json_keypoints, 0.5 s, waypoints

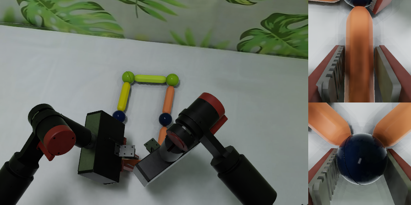R 337 -28 23, 13 12 -99, 67 -74 0, 34. L 342 38 18, 0 -53 -85, -100 0 0, 23. Camera 55 -34 932, 44 3 -90, 6 -100 0
{"right": {"points": [321.9, -42.3, 140.7, 319.0, -8.1, 22.6, 355.2, -48.6, 22.4]}, "left": {"points": [341.6, 101.7, 119.9, 320.1, 37.7, 18.4, 363.5, 37.6, 18.5]}}

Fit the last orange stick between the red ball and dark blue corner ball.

{"right": {"points": [321.8, -42.4, 140.6, 315.4, -4.3, 22.5, 358.7, -52.7, 22.3]}, "left": {"points": [341.6, 102.0, 119.7, 316.2, 38.0, 18.2, 367.4, 37.9, 18.3]}}
